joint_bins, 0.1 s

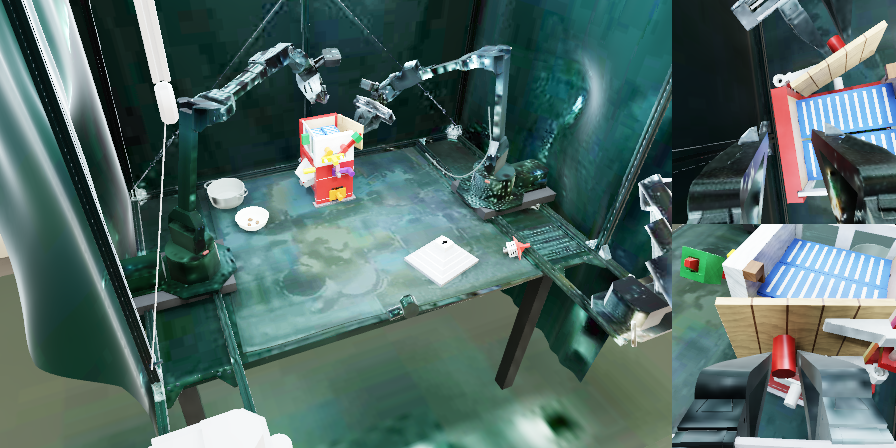R joints -59 8 19 67 69 -112, 249 -110 206, -33 80 -50, 92 38 1, 15. L joints 35 16 -26 -9 63 45, 290 -5 317, 21 -58 -79, -95 8 -31, 31. Camera -1021 484 936, 73 -30 -62, -38 -93 0

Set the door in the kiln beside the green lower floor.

128 129 127 127 129 128 0 128 128 128 128 128 128 149
